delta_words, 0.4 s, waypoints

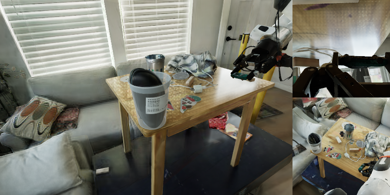R 358 236 565, -72 61 -32, 33 -11 -94, 69. Camera 284, -3 48 88, 100 7 0

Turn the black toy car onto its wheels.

R down 17 away 5 tipaway 6 ccw 5 tipleft 2 close 16
